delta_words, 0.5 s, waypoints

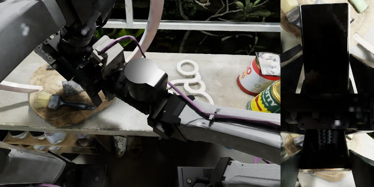R -132 365 258, -82 8 57, 57 0 82, 80. L -179 360 291, -49 81 32, 58 2 82, 81. Camera 586, -1 87 49, 100 1 0

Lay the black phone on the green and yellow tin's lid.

R tipaway 0 close 41 L tipaway 1 ccw 1 open 6
